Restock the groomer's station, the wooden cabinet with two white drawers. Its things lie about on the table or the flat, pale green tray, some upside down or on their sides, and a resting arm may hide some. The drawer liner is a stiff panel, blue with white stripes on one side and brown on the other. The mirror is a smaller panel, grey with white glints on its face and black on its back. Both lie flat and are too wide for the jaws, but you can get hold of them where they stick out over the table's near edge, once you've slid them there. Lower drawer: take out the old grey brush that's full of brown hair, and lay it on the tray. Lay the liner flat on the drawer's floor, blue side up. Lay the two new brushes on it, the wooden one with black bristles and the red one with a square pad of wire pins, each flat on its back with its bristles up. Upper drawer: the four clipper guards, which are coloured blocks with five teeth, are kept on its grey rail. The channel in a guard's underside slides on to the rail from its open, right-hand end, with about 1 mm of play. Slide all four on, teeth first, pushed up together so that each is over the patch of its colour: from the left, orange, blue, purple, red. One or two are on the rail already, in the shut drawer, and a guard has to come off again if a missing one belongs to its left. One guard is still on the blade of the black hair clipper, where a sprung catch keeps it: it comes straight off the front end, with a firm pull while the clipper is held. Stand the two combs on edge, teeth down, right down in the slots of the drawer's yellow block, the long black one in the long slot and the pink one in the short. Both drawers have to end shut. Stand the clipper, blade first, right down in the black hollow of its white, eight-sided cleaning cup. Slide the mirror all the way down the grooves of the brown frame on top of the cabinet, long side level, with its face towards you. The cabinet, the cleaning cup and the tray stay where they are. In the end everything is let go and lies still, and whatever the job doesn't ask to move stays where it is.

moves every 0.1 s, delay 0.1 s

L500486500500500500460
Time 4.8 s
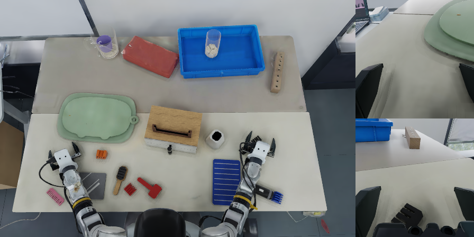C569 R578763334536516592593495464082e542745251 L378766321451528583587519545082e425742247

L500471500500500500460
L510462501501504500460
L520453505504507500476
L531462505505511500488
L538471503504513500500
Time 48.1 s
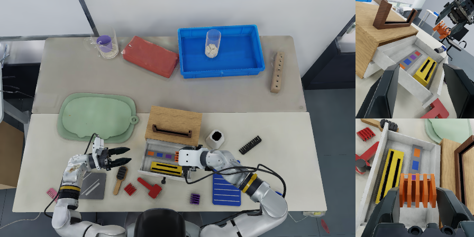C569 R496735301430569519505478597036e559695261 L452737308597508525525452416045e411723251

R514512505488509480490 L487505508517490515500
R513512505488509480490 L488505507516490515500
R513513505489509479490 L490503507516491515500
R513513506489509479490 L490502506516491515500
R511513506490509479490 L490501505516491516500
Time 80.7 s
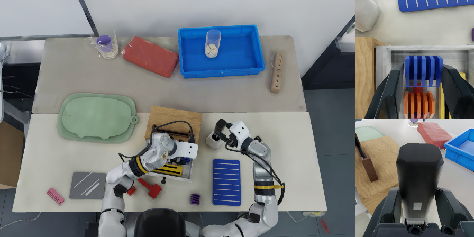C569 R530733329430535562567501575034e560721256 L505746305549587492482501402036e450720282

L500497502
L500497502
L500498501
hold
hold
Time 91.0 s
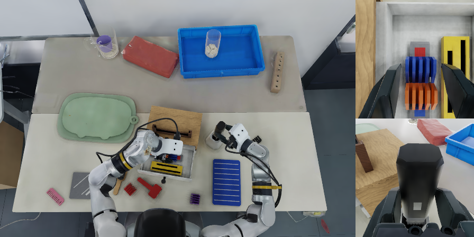C569 R530739329429533562567501575034e559724255 L493747308550586492482501402042e438715281

R499509498 L500490501
R499508498 L500490501
R498508499 L500490501
R498508499 L501489501
R498509499 L501488501
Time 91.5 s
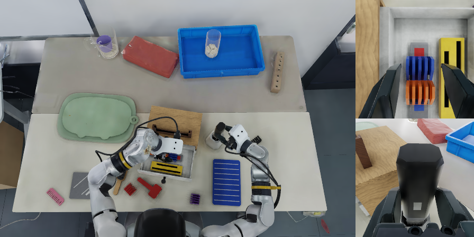C569 R530741329429534562567502575034e559725255 L493744308550586491482500402042e438713282

R499507499 L501491502
R499509499 L500494502
R499511498 L500496502e498492501
R498512498 L500497502e497492501
R498512498
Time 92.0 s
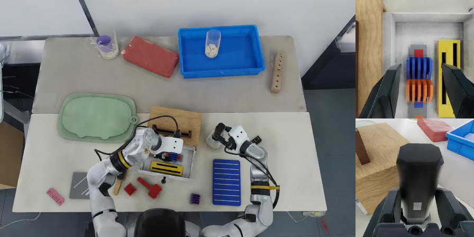C569 R530744329429533562567501575034e558726256 L493741308550586492482501402042e437711282

R498511499
R499512499
R499513499
R499513498
R499513498
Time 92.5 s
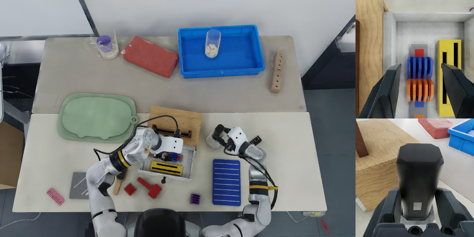C569 R530747329429533562566502575034e557728256 L493742308550586492482501402042e437710283

R498512498
R499509499
R499506499
R498505499
R498504499
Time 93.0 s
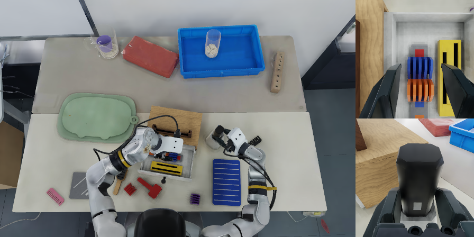C569 R530749329429533562566502575034e556729256 L493742308550586492482501402042e437710283

R498504499
R498504499
R498504499
R498504499
R499504498
R499503498
R499503498
R500503497499500500514 L491495494503508500510
